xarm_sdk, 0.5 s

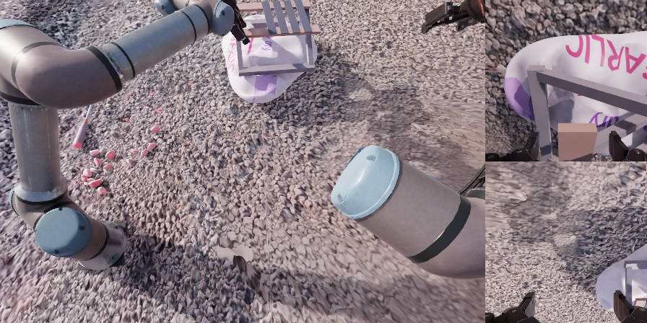R 374 -533 425, 49 2 -87, 1 100 3, 88. L 622 -55 260, 3 -50 -86, 100 3 1, 77. Camera -188 24 894, 45 -3 -89, -10 -100 -2
right.set_servo_cartesian([374.4, -533.0, 424.7, 178.2, 29.1, 178.4])
right.set_gripper_position(850)
left.set_servo_cartesian([622.5, -54.9, 260.0, 179.2, 30.2, 91.3])
left.set_gripper_position(749)

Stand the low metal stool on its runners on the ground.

left.set_servo_cartesian([624.5, -57.9, 253.3, 179.8, 30.1, 91.6])
left.set_gripper_position(753)
